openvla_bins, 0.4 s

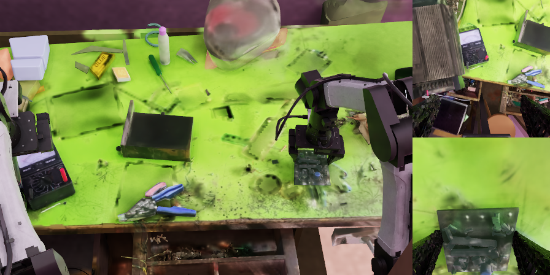R 261 53 1268, 0 62 78, 100 7 -5, 82. L -335 13 916, -7 19 98, 98 -17 10, 94. Camera 1040, 0 -62 -78

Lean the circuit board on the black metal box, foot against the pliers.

128 103 97 127 128 128 195 128 128 128 128 128 128 255
